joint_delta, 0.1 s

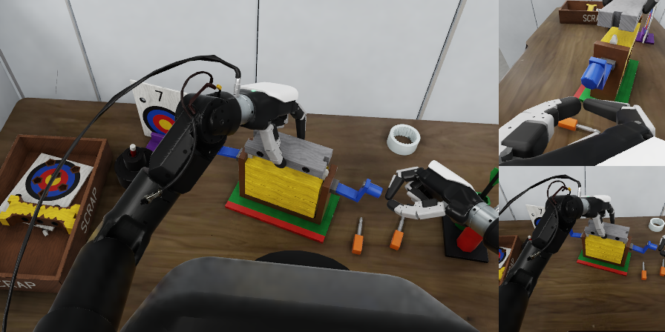R joints -45 -63 73 1 44 -6 -6, 460 -214 122, -6 92 -38, 100 6 1, 3, tips -5 132 176, -4 153 173, -14 122 115, -33 124 111, -52 128 109. L joints -50 8 -19 13 41 20 -60, 529 -35 184, -24 -41 -88, 86 -51 0, 57, tips 10 103 184, 8 179 179, 17 123 114, 36 124 110, 55 128 108. Camera -3 21 815, 61 2 -79, 4 -100 0

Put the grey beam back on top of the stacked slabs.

R500500500500500500500499t500500500m500500500r500500500 L501495501508502497506480i500500500m500500500
